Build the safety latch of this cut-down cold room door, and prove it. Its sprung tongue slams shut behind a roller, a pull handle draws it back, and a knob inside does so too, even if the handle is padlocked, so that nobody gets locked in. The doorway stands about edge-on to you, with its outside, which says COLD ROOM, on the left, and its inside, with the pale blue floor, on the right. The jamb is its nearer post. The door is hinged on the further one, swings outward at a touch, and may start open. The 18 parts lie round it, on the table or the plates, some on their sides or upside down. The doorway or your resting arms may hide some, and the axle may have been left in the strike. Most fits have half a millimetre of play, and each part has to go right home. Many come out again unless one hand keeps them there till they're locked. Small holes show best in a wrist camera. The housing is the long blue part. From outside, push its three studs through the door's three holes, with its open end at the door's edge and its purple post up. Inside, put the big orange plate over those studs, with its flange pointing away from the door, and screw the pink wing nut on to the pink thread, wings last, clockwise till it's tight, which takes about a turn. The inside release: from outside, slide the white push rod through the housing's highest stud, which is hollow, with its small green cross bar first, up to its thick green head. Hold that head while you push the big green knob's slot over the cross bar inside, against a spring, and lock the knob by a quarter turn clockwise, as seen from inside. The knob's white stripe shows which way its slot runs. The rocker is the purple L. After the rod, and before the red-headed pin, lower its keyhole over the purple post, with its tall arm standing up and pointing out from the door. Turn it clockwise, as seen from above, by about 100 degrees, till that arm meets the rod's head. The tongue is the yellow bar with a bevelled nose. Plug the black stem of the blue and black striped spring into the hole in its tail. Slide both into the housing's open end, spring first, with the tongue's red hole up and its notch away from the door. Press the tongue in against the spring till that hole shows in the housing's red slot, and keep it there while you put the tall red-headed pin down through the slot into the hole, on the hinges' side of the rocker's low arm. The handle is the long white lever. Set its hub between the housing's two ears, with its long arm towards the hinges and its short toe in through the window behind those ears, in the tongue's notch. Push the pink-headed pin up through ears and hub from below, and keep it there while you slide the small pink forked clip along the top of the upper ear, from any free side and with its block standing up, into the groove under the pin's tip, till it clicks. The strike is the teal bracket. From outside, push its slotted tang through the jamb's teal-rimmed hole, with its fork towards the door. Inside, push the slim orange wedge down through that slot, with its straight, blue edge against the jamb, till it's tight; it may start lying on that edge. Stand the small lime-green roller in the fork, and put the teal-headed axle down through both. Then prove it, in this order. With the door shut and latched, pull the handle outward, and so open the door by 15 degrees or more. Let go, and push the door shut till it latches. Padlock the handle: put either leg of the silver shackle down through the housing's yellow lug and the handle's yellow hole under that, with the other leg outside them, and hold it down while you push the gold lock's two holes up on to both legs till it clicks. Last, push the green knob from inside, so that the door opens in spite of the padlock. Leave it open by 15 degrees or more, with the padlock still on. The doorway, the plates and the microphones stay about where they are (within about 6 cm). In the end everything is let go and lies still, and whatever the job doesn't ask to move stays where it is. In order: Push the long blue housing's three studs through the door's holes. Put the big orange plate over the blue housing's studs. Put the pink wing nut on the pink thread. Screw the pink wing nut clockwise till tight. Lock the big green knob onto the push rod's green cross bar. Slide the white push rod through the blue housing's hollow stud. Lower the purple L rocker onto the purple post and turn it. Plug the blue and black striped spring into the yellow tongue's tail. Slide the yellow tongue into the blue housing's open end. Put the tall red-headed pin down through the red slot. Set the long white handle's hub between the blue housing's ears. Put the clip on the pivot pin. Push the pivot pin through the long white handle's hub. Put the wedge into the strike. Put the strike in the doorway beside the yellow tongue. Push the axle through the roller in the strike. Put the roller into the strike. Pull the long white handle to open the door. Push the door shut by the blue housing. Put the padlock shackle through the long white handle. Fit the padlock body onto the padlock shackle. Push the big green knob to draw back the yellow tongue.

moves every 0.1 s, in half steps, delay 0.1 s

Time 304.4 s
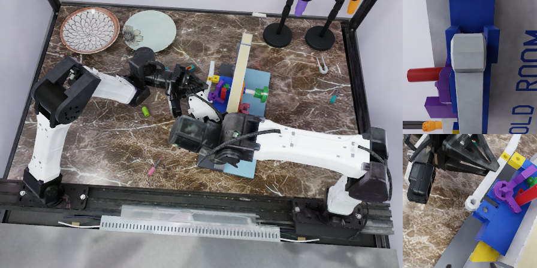C567 R510677335488572568591481537025 L513695369597499477500600499013

L510502498
L510502498
L506502498
L494498502
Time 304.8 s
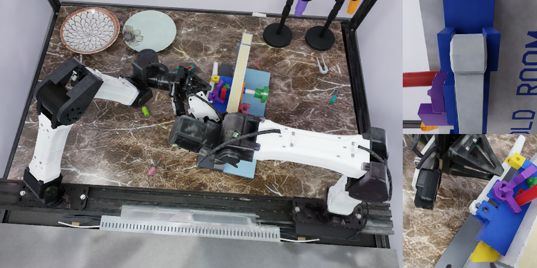C567 R510677335488572568591481537025 L516696368598500479500600499013

L484500507
L484500505
L486500503
L492500502500502498490
L498498502500498498490
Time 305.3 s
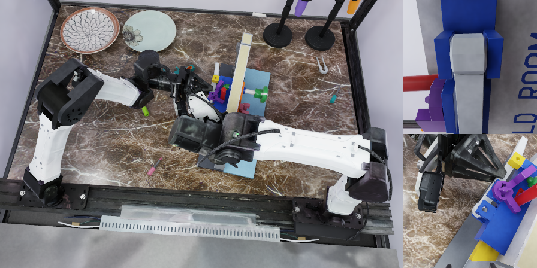C567 R510677335488572568591481537025 L516696368598500479500600499013

L504500500
L508500498
L512498497
L516500495500494498490
L514500497500494498490
L512500497500494498490
